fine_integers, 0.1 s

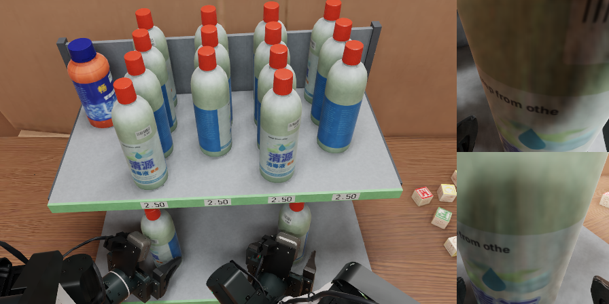R 377 -69 79, 87 -44 -23, -43 -90 7, 84. L 371 196 76, 79 -54 -27, -56 -83 2, 85. Camera -9 8 793, 67 6 -74, 4 -100 -5
37684,-6865,7865,21893,-4391,17102,8448,37058,19591,7650,21558,-6400,16132,8468

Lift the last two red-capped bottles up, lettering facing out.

38660,-6993,8629,21232,-5586,17485,8426,37522,18969,8544,20540,-7398,16129,8358
